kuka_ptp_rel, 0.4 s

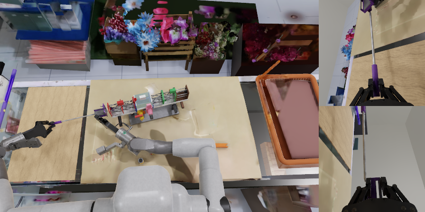R joints 57 8 -93 -91 -30 34 -9, 431 269 111, 60 80 2, -2 0 100, 20. L joints -117 94 136 -62 -46 -59 -58, 410 500 96, 60 -68 -43, -68 -15 -72, 12. Camera 41 -40 1125, 40 -1 -92, -3 -100 -1

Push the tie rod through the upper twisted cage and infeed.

R: PTP_REL {A1 0.19, A2 0.76, A3 0.03, A4 -0.57, A5 0.29, A6 -0.18, A7 -0.22}
R: GRIP(0.0)
L: GRIP(0.0)
